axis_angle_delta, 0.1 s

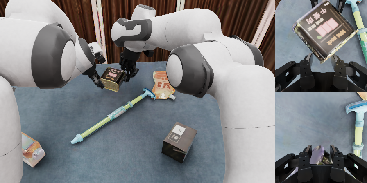R 682 36 84, -12 28 -95, -89 -46 -2, 40. L 638 148 87, 19 -30 -94, -89 -46 -3, 41. Camera -96 -9 814, 68 -1 -73, -2 -100 0

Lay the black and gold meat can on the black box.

right position: -5.2 0.6 3.4; rotation: 0.64 0.68 -0.35 4.5; gripper: 4.0
left position: -3.6 -5.0 3.8; rotation: -0.56 0.45 -0.70 2.8; gripper: 4.1
